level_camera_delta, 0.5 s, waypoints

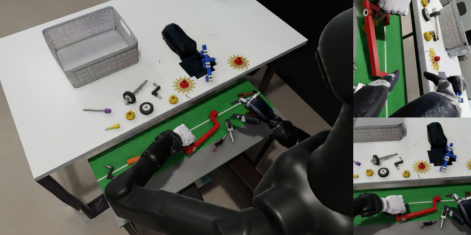R 216 834 580, -86 43 28, -22 -81 55, 37, tips 1 84 169, -1 138 184, -14 93 121, -32 100 124, -51 106 119. L 29 961 475, -15 99 -4, 68 14 72, 16, tips -4 103 162, -4 145 167, 12 111 112, 28 109 113, 48 110 110. Camera 882, 0 84 55, 100 0 0

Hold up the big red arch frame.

R460540460505493492503t500499500i500501500 L508490502487494489484t500500500i500499500
